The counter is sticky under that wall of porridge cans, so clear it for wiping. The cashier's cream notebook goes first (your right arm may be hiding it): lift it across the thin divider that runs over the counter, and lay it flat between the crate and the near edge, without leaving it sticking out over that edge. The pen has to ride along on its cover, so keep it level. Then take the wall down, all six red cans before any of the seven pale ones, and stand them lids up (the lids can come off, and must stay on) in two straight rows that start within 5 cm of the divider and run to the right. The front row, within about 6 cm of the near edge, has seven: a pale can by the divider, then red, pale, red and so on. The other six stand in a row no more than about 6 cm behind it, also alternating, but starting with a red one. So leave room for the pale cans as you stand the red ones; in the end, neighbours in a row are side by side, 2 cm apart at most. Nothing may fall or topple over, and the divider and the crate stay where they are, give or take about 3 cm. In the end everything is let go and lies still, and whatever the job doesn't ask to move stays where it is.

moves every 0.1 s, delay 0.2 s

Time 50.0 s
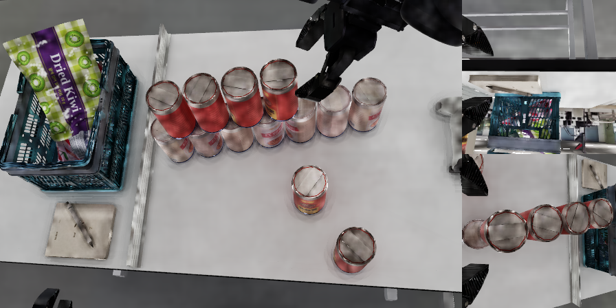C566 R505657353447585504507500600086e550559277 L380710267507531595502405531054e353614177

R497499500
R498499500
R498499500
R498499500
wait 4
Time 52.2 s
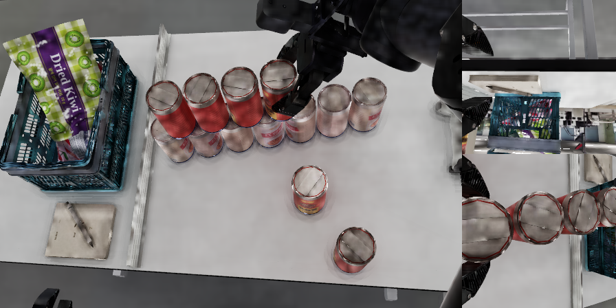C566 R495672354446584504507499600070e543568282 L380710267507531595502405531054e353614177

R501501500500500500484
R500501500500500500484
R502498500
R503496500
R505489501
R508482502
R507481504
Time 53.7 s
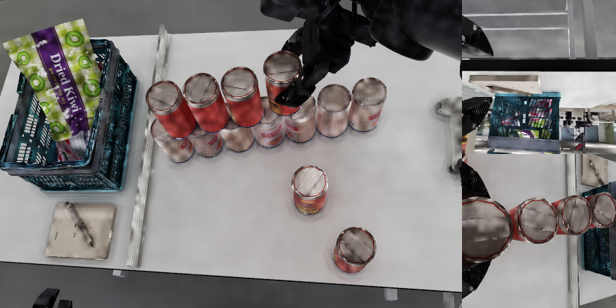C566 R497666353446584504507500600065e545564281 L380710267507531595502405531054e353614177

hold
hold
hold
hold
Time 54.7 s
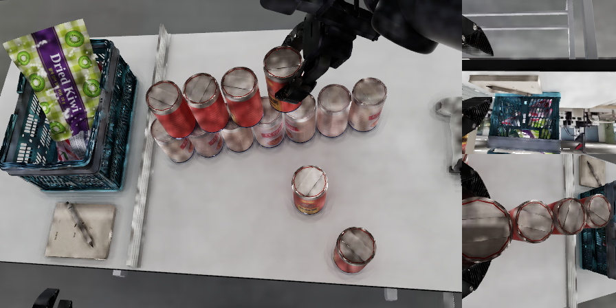C566 R497661353446584504507500600065e547560279 L380710267507531595502405531054e353614177

R493483467
R492489465
R493493466
R493496466
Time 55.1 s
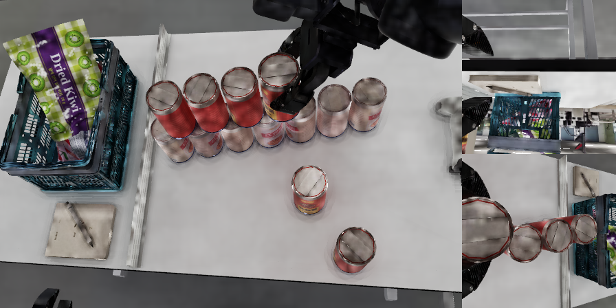C566 R496654342446584505508499600065e554551273 L380710267507531595502405531054e353614177

R492498465
R492499462
R494499474
R495502474
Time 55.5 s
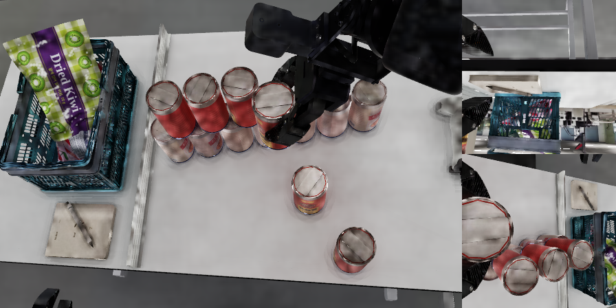C566 R493653329447584505508499600065e560547266 L380710267507531595502405531054e353614177

R495505470
R493507462
R492511465
R493517467
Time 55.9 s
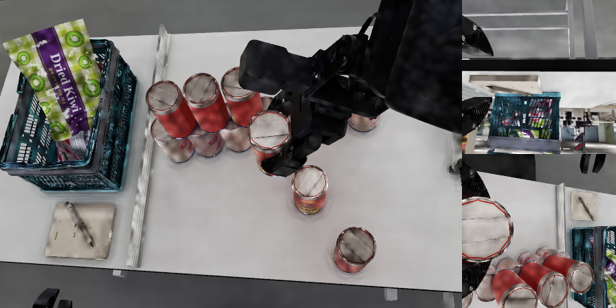C566 R491654317447584505508499600065e564546261 L380710267507531595502405531054e353614177

R494519470
R495524473
R495528476
R495531475
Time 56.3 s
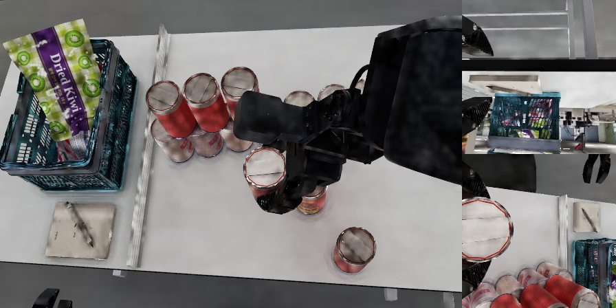C566 R489660306447584505507499600065e567548258 L380710267507531595502405531054e353614177

R496520482
R497521484
R496527485
R496534479
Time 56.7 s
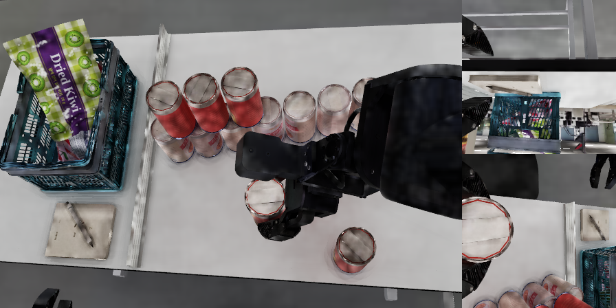C566 R488670298447584505508499600065e567553260 L380710267507531595502405531054e353614177

R497523485
R497524487
R496530489
R497533485
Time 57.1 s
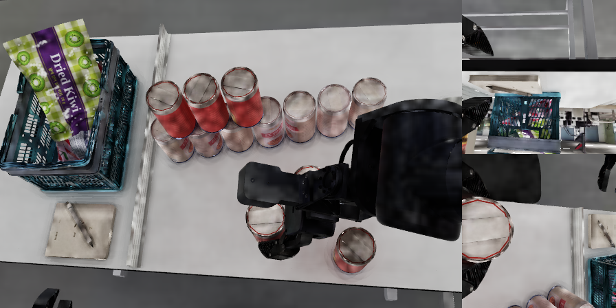C566 R487680293447584505507499600065e566559263 L380710267507531595502405531054e353614177

R497519489
R497515494
R497516497
R498518495
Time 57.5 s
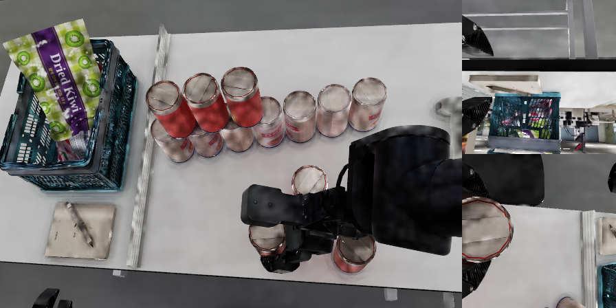C566 R487690289447585504508500600065e564565266 L380710267507531595502405531054e353614177

R498515495
R497509497
R497507498
R497507499
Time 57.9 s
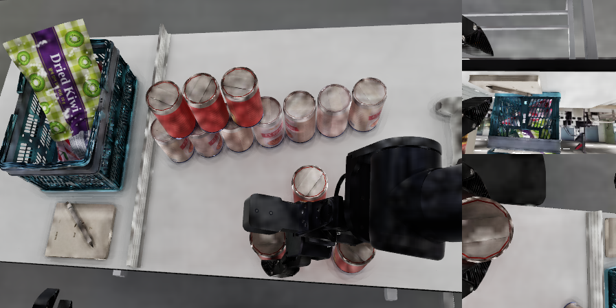C566 R486696288447585504508500600065e562570267 L380710267507531595502405531054e353614177

R498508499
R498507499
R498506499
R497505499
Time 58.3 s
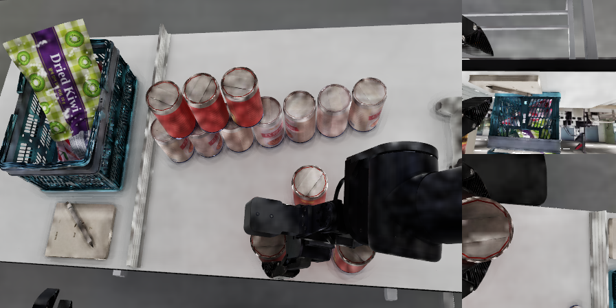C566 R486699288447585504508500600065e561572268 L380710267507531595502405531054e353614177

R498504499
R497502500
R497500500
R497499500
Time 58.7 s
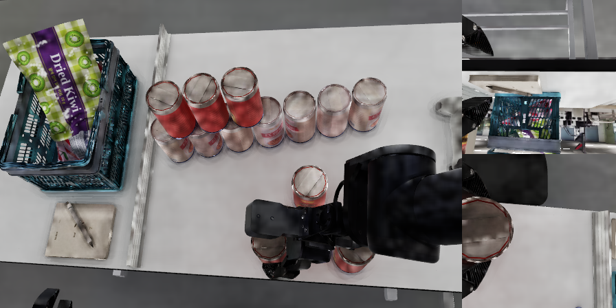C566 R486701288447585504507500600065e560573268 L380710267507531595502405531054e353614177

R498499499
R498499499
R498499499
hold
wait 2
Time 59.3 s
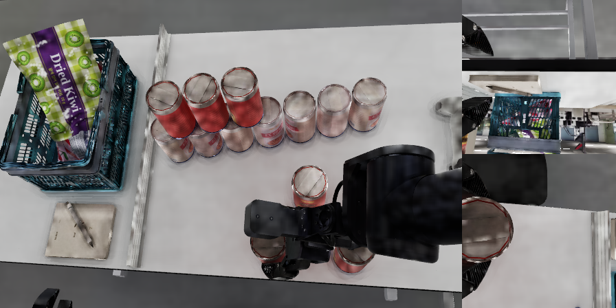C566 R486701288446584504507499600065e560574268 L380710267507531595502405531054e353614177

hold
R500500500500500500516
R500500500500500500516
R500501500500500500514
R502502499500500499506
R502502500
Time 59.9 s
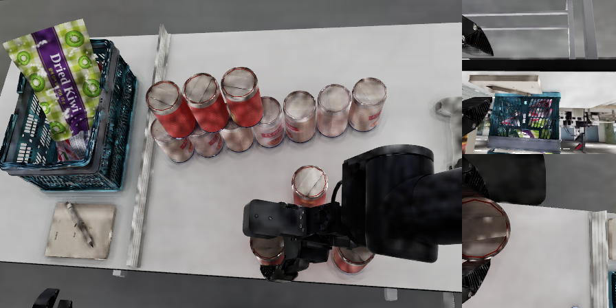C566 R485701288446584504507499600076e560574268 L380710267507531595502405531054e353614177

R502501499
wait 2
R501496499
R502492500
R503481500
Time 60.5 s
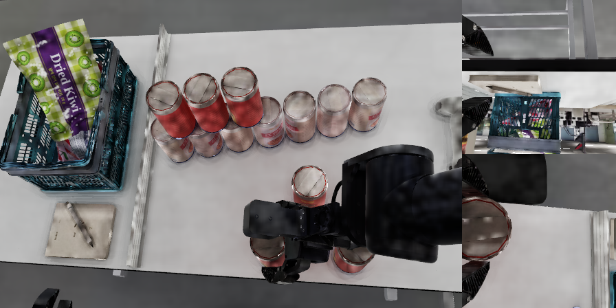C566 R486701288447584505507499600079e561573268 L380710267507531595502405531054e353614177

R505473500
R505461502
R506453503
R505450512
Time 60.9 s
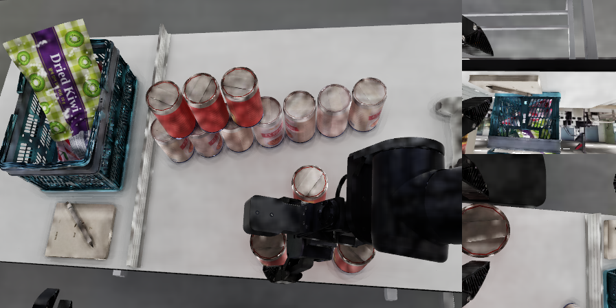C566 R487693287447585504507500600079e564567265 L380710267507531595502405531054e353614177

R504451519
R503457531
R501462538
R500471541
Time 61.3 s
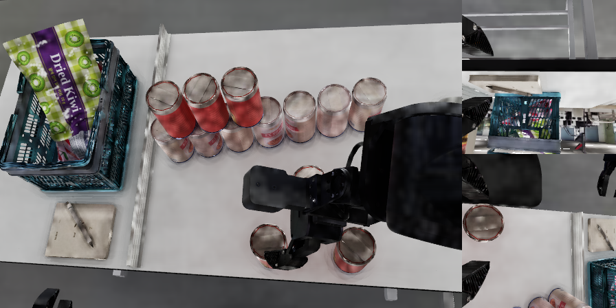C566 R489675292447585503507500600079e569555259 L380710267507531595502405531054e353614177

R499478540
R499482537
R499487526
R498488526501500501505
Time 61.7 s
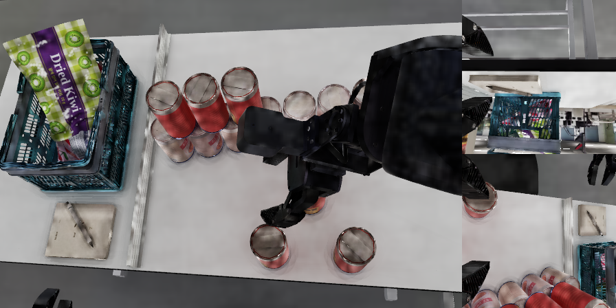C566 R489664306447585504507500600079e566550260 L380710267507531595502405531054e353614177

R498487529500500501505
R498484537
R498489525
R498493526
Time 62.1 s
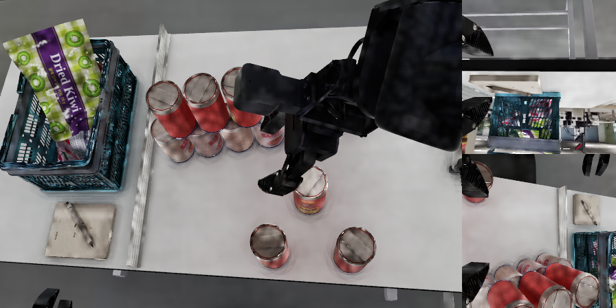C566 R489659317446584504507500600083e563549264 L380710267507531595502405531054e353614177

R498494530
R498492538
R498495524
R498499524
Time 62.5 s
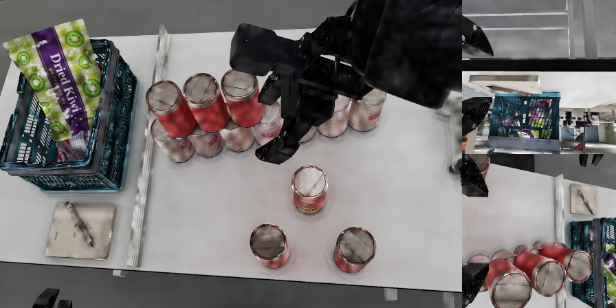C566 R488656328446584504507500600084e558548269 L380710267507531595502405531054e353614177

R498501527
R498500529
R499500520
R499501516
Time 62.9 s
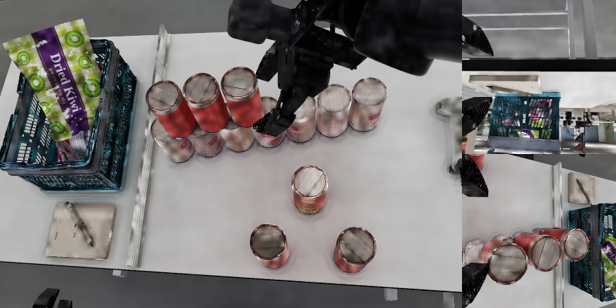C566 R488655339446584504507499600084e553551274 L380710267507531595502405531054e353614177

R498502514
R498503513
R498502510
R498501509
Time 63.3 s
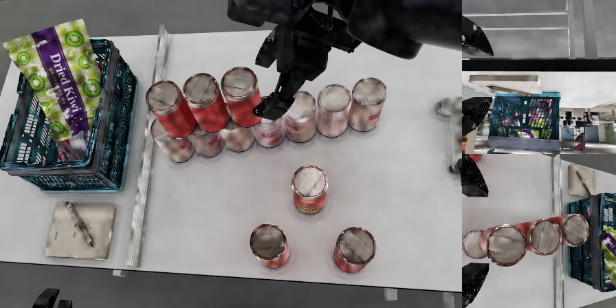C566 R488656345446584504507499600084e549553277 L380710267507531595502405531054e353614177

R498501507
R498501507
R498501507
R498501507
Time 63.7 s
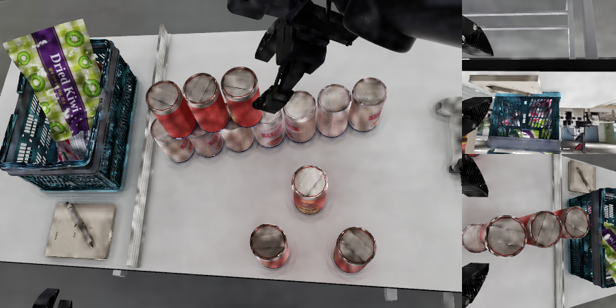C566 R488657348447584504507499600084e547555279 L380710267507531595502405531054e353614177

R498501504
R498500502
R498499500
R498499500
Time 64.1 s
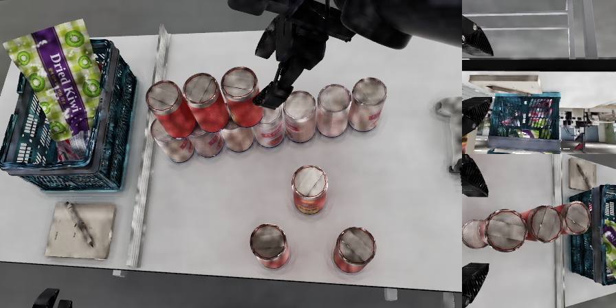C566 R488657350447584504507499600084e546556280 L380710267507531595502405531054e353614177

R498499500
R498499500
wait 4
R497505501
R494509501
R488520501
R483528502
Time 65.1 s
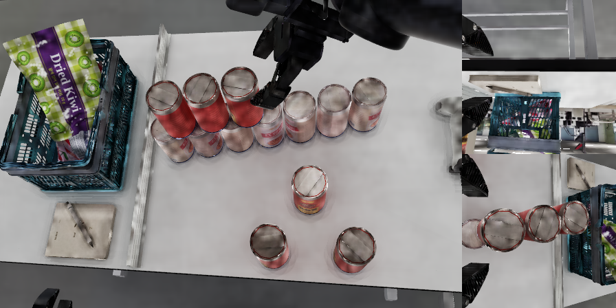C566 R486658351446584504507499600084e545557281 L380710267507531595502405531054e353614177

R488520500
R490517500
R490517503
R490516500
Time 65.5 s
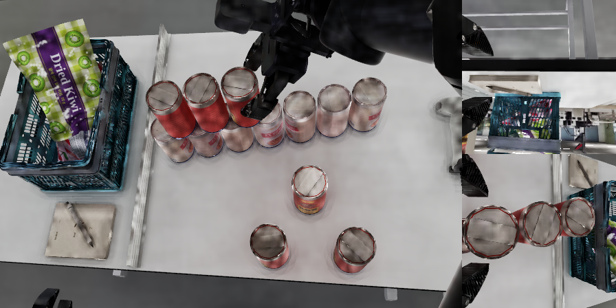C566 R481666351446584504507499600084e540563283 L380710267507531595502405531054e353614177

R496510500
R497505502
R498503501500501500464
R499501501500501500464
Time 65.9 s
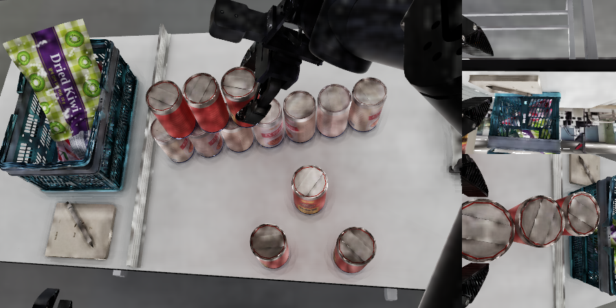C566 R478671351446584504507499600084e538566284 L380710267507531595502405531054e353614177

R501501500499500499470
R501501500500500499484
R501501500500500500484
R501501500500500500484
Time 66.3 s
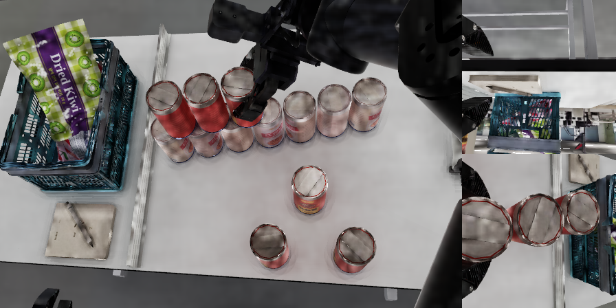C566 R477671351446584504507500600064e537566285 L380710267507531595502405531054e353614177

R503498500
R504496500
R506489500
R506482502
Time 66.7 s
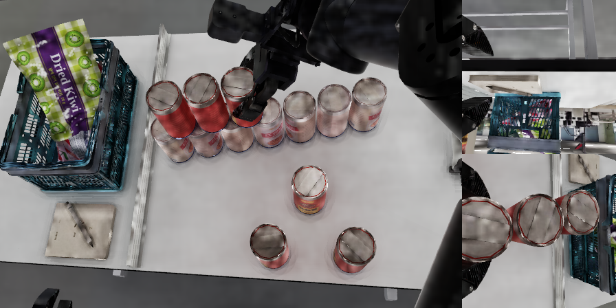C566 R478671351446584504508500600064e537566285 L380710267507531595502405531054e353614177

R504480504
R503483504
R501490502
R500495502
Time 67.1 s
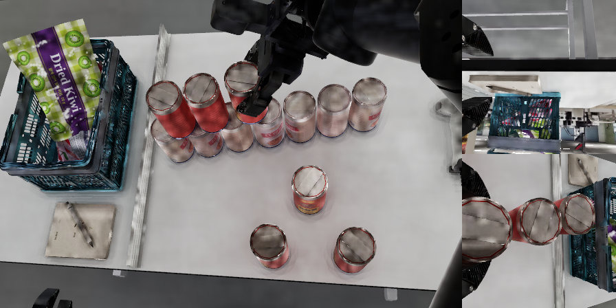C566 R480667351447584504507500600064e539563284 L380710267507531595502405531054e353614177

R500497501
R500497502
R500497502
R499497502
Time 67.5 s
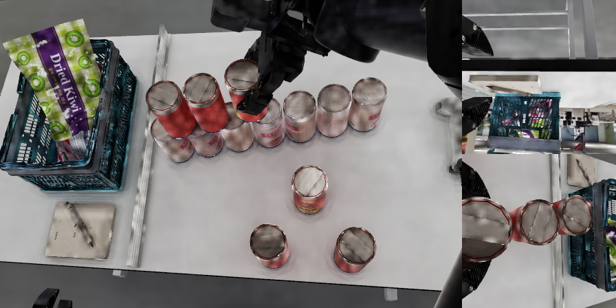C566 R480665351447584504507500600064e540562283 L380710267507531595502405531054e353614177

R499498502
hold
hold
hold
hold
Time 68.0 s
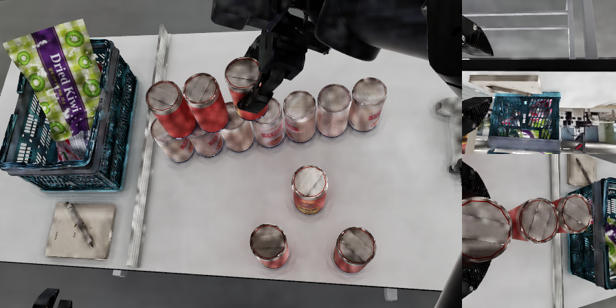C566 R480665352446584504508500600064e540561283 L380710267507531595502405531054e353614177

R499500496
R499500492
R499500481
R501501473
R499503465
R498504463
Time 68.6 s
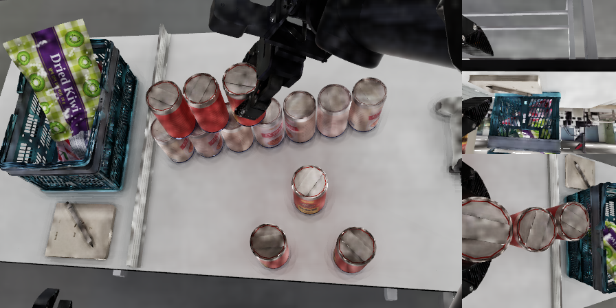C566 R479665347446584505508499600064e543559282 L380710267507531595502405531054e353614177

R498504469
R496510471
R494516471
R495517471
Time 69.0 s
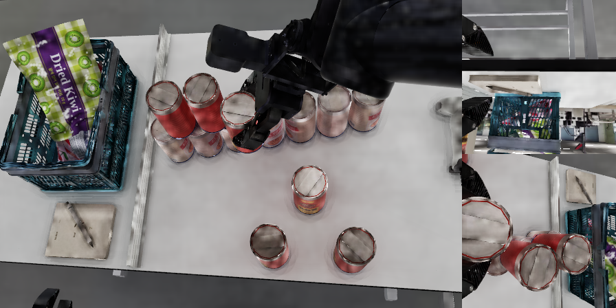C566 R478666334446584505508499600064e549556278 L380710267507531595502405531054e353614177

R494523476
R492529480
R490531480
R490532483
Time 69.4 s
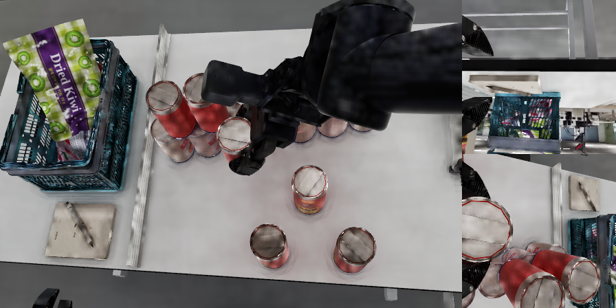C566 R476673326446584505508499600064e550558277 L380710267507531595502405531054e353614177

R490535488
R491535490
R493521493
R495518495
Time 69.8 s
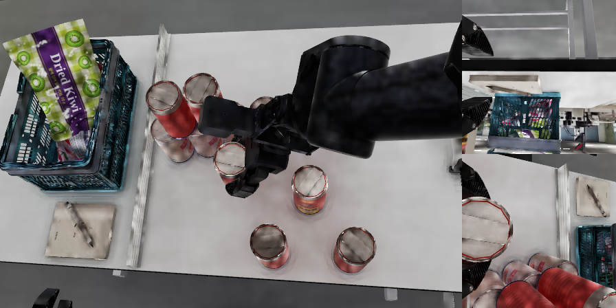C566 R472686320446584505508500600064e547566280 L380710267507531595502405531054e353614177

R495518498
R495519495
R496516496
R496511497
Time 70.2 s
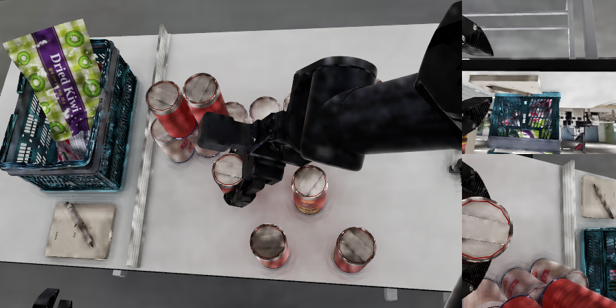C566 R470693319446584504508500600064e544572281 L380710267507531595502405531054e353614177

R498509498
R498508498
R498508499
R498508498
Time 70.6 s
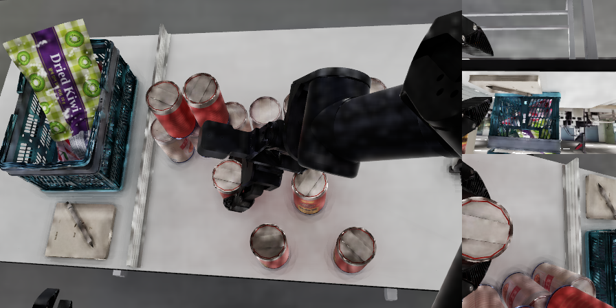C566 R469698318446584504508500600064e542575282 L380710267507531595502405531054e353614177

R498507499
R499506499
R499505499
R499503499
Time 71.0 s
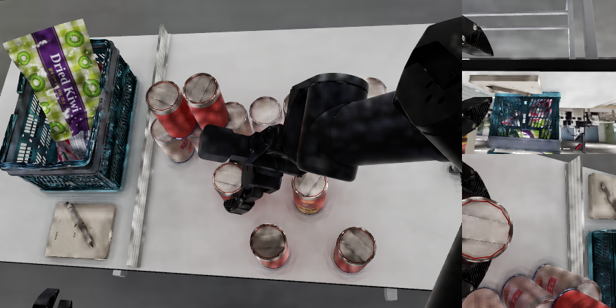C566 R468700318446584504508500600064e541577282 L380710267507531595502405531054e353614177

R499501499
hold
hold
R499501499500500500516
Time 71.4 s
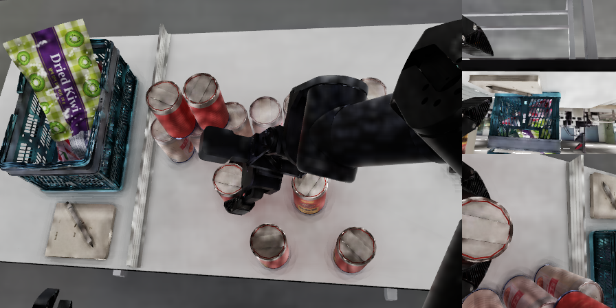C566 R468701317446584504508500600064e541578282 L380710267507531595502405531054e353614177

R499501499500500500516
R500501499500500500514
R502502498499500499506
R502502498
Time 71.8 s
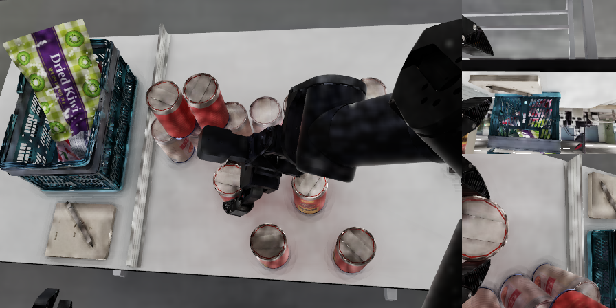C566 R468701318446584505508499600076e541578282 L380710267507531595502405531054e353614177

R501502499
R501501499
hold
R502496499
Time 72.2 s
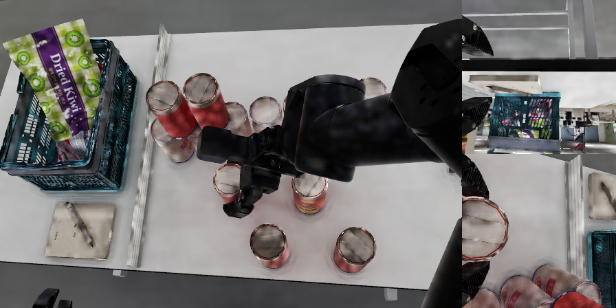C566 R468701318446584504508500600079e541578282 L380710267507531595502405531054e353614177

R502491500
R504478501
R505469501
R506456504
R506447505
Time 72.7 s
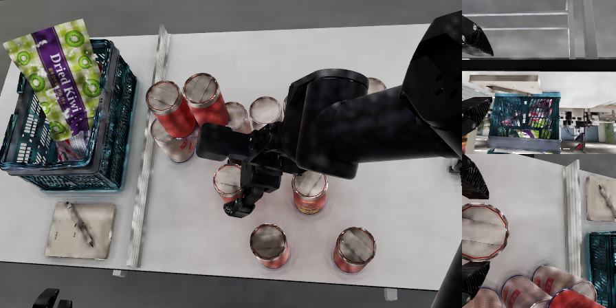C566 R469696317447585504508500600079e543573281 L380710267507531595502405531054e353614177

R505442511
R503442515
R501443523
R499443528
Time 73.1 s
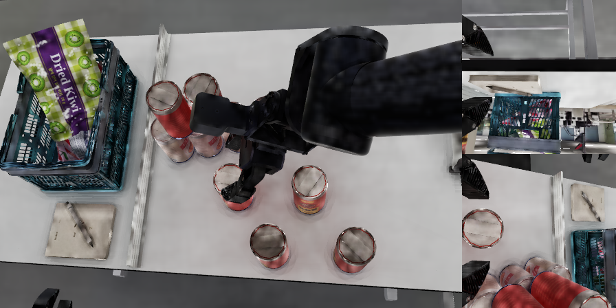C566 R471676319447585503508501600079e548560278 L380710267507531595502405531054e353614177

R498452534502500501506
R498461538502500500506
R498479538502500500506
R497490535
